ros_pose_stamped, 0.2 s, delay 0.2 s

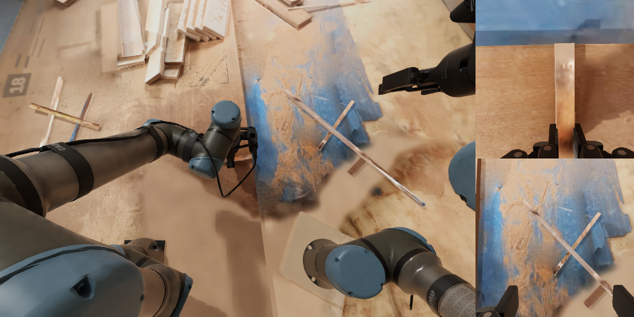R 372 -367 400, 46 0 -89, -1 -100 0, 87. L 364 14 19, 0 -2 -100, -99 -10 0, 16. Camera 75 -18 755, 36 0 -93, 0 -100 0
right_pose: {position: {x: 0.3722, y: -0.3671, z: 0.4003}, orientation: {x: -0.972, y: 0.003, z: -0.237, w: 0.001}}
right_gripper: {position: 0.0872}
left_pose: {position: {x: 0.3639, y: 0.0138, z: 0.0192}, orientation: {x: 0.743, y: -0.669, z: 0.006, w: 0.007}}
left_gripper: {position: 0.0162}

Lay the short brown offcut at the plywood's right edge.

left_pose: {position: {x: 0.3636, y: 0.0148, z: 0.0163}, orientation: {x: 0.741, y: -0.671, z: 0.006, w: 0.007}}
left_gripper: {position: 0.0312}
